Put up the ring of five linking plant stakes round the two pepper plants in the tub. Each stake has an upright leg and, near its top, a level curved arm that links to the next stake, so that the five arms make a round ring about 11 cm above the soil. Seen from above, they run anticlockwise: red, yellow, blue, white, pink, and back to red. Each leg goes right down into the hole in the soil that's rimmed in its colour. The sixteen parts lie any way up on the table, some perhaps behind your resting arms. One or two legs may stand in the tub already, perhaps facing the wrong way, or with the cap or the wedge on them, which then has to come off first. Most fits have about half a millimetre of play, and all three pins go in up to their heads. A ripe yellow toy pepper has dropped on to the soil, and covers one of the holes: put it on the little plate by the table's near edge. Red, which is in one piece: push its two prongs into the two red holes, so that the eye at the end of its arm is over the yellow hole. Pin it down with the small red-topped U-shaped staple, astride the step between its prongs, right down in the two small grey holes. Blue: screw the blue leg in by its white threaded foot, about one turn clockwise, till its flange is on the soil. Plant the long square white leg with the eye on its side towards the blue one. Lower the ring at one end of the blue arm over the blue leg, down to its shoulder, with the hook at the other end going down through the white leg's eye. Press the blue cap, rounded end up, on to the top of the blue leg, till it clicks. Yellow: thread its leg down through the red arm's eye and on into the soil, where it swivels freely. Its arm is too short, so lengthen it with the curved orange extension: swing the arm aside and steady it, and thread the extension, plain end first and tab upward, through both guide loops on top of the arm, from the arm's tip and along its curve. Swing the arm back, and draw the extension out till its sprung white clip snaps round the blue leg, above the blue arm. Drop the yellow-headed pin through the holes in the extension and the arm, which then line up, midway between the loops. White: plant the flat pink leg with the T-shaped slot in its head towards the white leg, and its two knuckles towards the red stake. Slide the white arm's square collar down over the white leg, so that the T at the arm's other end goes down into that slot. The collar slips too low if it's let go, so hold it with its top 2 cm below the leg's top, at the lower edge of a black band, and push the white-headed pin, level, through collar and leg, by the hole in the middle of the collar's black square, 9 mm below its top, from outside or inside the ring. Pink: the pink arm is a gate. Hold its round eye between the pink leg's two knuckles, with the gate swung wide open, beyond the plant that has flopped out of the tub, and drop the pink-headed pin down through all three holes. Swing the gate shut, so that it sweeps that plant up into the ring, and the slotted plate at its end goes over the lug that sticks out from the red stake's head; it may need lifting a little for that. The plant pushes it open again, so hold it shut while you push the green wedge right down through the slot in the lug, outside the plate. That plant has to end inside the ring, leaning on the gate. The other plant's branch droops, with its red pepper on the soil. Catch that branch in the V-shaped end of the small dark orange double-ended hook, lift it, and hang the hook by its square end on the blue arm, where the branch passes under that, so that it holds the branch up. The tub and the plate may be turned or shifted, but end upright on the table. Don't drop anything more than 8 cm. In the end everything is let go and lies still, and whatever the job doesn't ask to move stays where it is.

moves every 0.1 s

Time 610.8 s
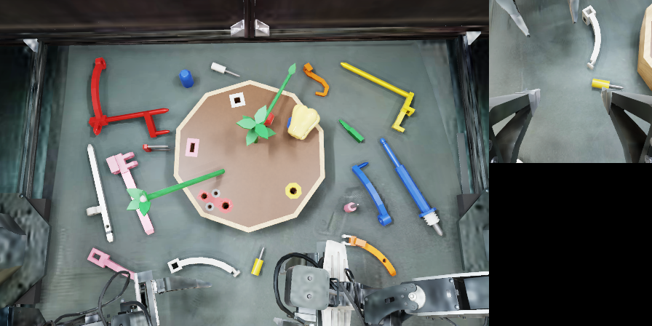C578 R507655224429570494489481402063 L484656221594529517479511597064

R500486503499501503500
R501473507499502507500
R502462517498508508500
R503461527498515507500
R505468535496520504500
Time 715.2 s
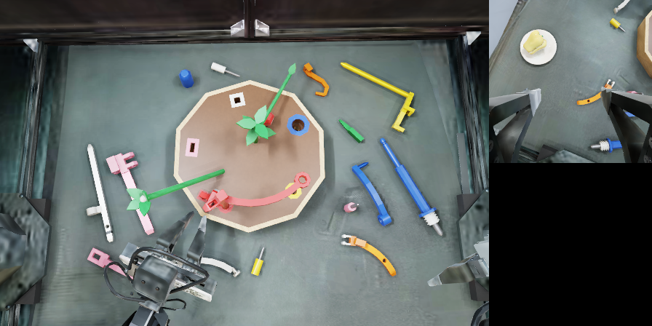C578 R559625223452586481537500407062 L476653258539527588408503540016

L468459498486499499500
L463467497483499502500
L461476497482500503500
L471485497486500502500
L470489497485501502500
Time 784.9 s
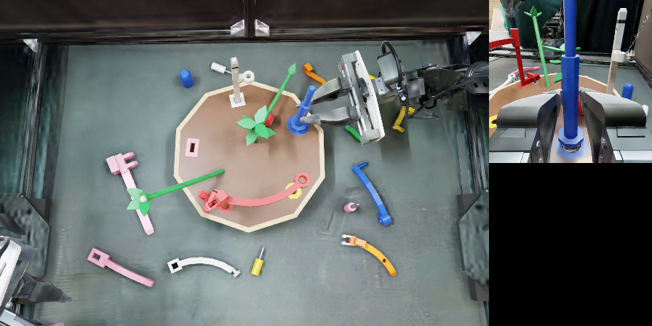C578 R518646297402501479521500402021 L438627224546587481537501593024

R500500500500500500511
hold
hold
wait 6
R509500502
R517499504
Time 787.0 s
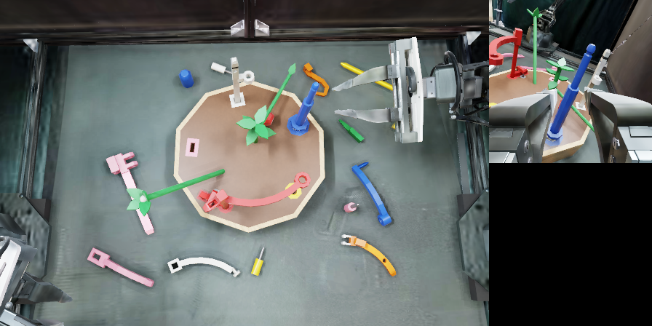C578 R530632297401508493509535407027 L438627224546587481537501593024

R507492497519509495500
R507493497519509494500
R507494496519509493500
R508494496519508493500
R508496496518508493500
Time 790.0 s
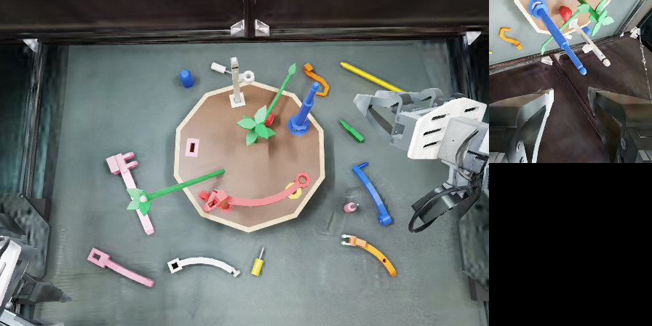C578 R536615292441563551581552529035 L438627224546587481537501593024

R487494504499494479500
R487494505498494479500
R487495505497493479500
R487495505496492480500
R487495506494492481500
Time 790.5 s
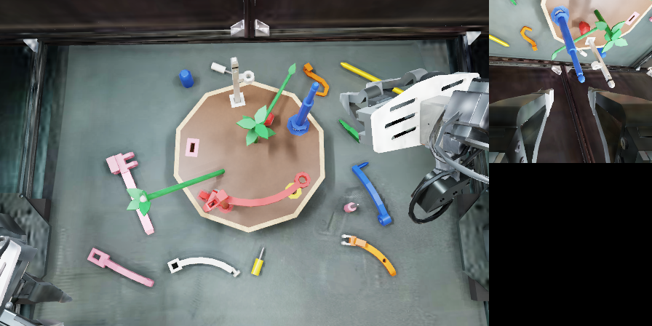C578 R532613292459581543589524539035 L438627224546587481537501593024

R487496507493492481500
R487497509492491482500
R487497510492490483500
R488498511491490484500
R488499510490489484500
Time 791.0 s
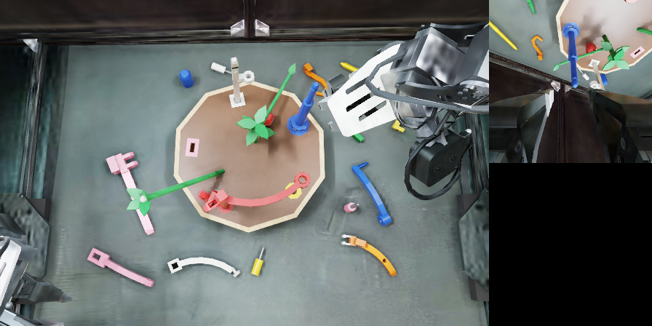C578 R527613295478593528585505553035 L438627224546587481537501593024

R488499510488488486500
R489500510488487487500
R490500509487487489500
R491501508487486490500
R493503507491491492500
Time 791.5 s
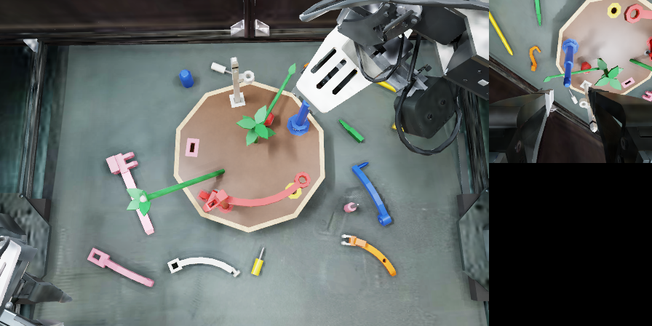C578 R523615297492599507572500570035 L438627224546587481537501593024

R495504507494495495500
R495504505496497497500
R496504506497498498500
R497504506498498498500
R497503506498499498500
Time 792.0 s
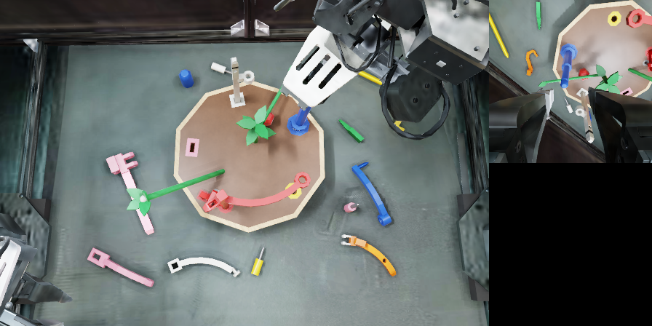C578 R521618298497600501568501573035 L438627224546587481537501593024

R498501505
R500499505
R500496505
R500497505
R501497504
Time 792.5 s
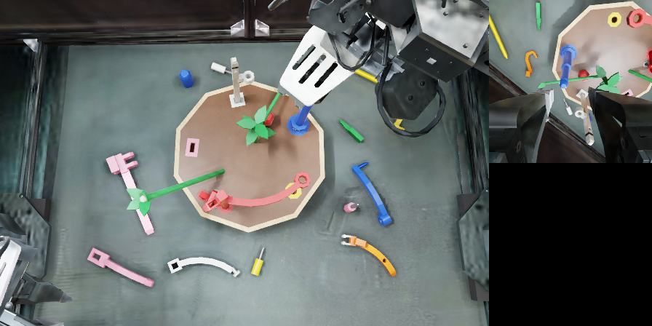C578 R521619298498600500568501574035 L438627224546587481537501593024

R500497504
R500497504
R500497504
R501497504
R500497504
R500498503
R500498502
R500498502
R500498502
R500498502
R500498502
R500498502
R500498502
R500498503
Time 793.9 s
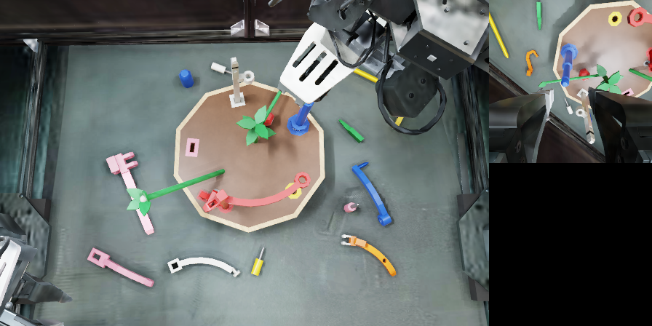C578 R521618299498600500568501573035 L438627224546587481537501593024

hold
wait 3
R500503501
R500506500
R501508499
R502511499
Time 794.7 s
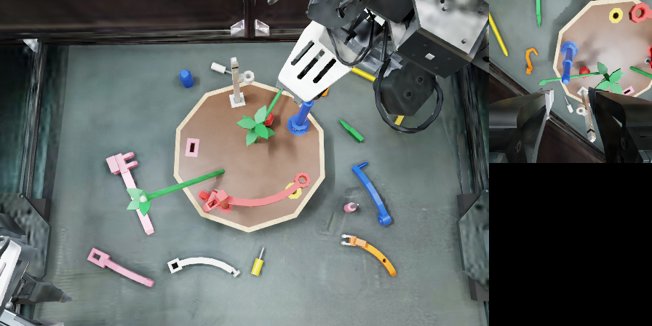C578 R520619300497600501568501573035 L438627224546587481537501593024

R503512498
R503512498
R503509498
R503508498
R503509498
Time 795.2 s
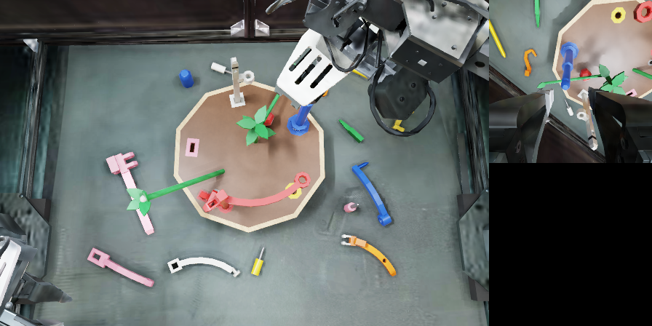C578 R520623300498600501568501573035 L438627224546587481537501593024

R503510498
R503511498
R503511498
R503511498
R503508498
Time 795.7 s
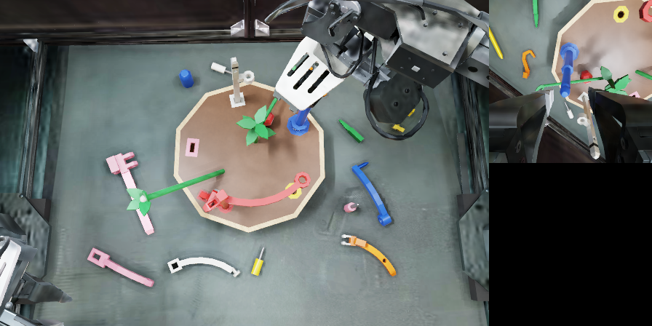C578 R520626300498600501568501573035 L438627224546587481537501593024

R503508498
R503509497
R503511497
R503511497
R503511498
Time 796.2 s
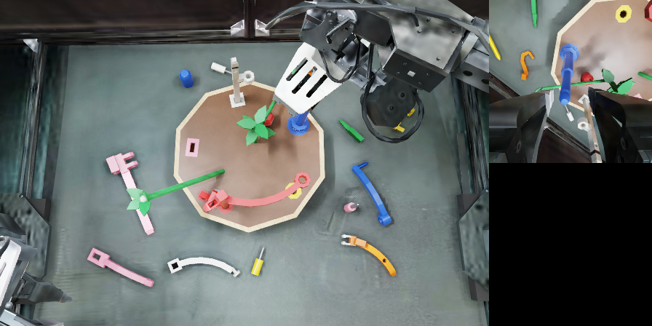C578 R520629300497600501568501573035 L438627224546587481537501593024

R503511497
R503510497
R503510497
R503511497
R503512498
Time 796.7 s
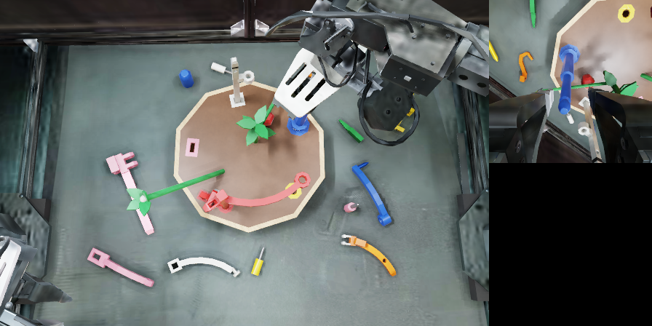C578 R520632300497600501568501573035 L438627224546587481537501593024

R503511497
R504513497
R503514497
R503511497
R503512497
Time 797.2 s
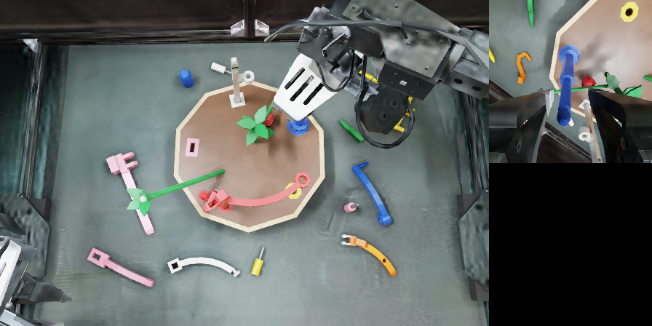C578 R520635300497600501568501573035 L438627224546587481537501593024

R503512497
R503513498
R503513497
R503514497
R503514497
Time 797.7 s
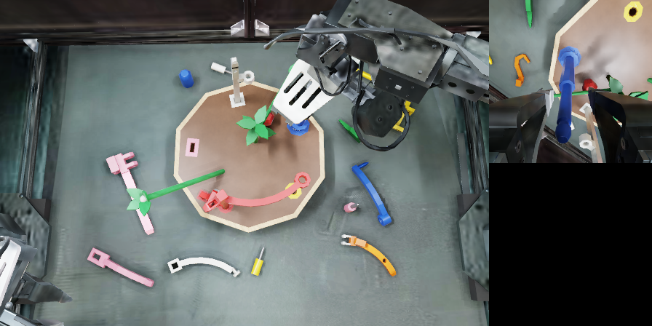C578 R520639300497600501568501573035 L438627224546587481537501593024

R503512497
R503508497
R504506497
R503505497
R504506497
R503506496
R503505497
R504505497
R503505497
R503504497
R504505497
R503505497
R503505497
R503504497
R503505497
R503504497
R503505497
R503505497
R503504497
R503505497
R503504497
R503505497
R503505497
R503505497
R503505497
